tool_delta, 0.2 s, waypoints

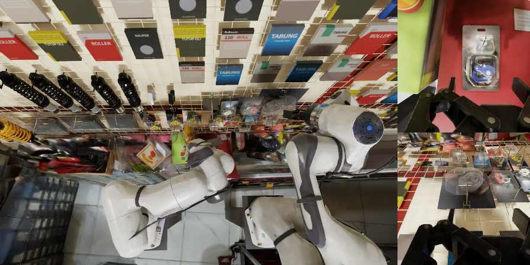R 353 772 321, -1 88 48, -100 0 0, 88. L 72 1505 324, -8 96 26, 97 1 23, 88. Camera 1640, -1 95 30, 100 1 0

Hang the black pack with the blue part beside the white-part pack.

R500500500500500500501 L500505521499501500500
